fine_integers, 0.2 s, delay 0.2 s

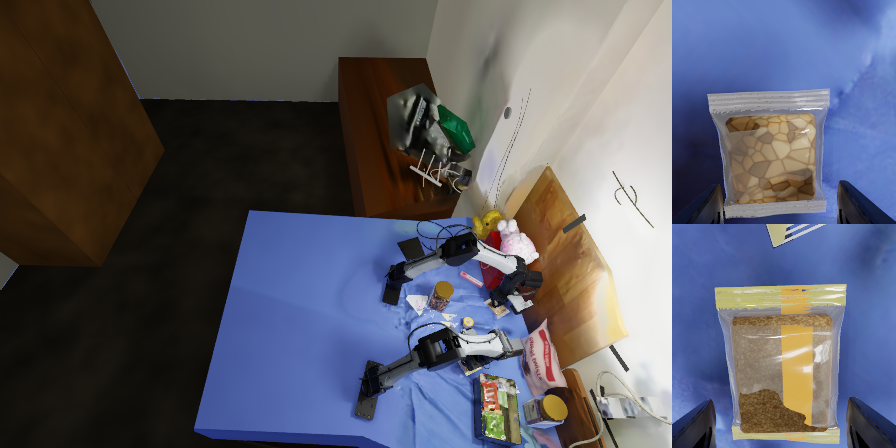R 344 -18 52, -13 12 -98, 77 64 -2, 65. L 452 261 53, 10 -13 -99, -71 -71 2, 57. Camera -34 -550 1382, -19 59 -78, 95 30 0
34407,-1837,5170,-12618,-26935,-859,6494,45213,26073,5281,28238,-11650,2146,5669

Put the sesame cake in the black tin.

34003,-1487,3068,-12607,-26871,-658,8100,45225,26074,5293,28239,-11652,2164,5768
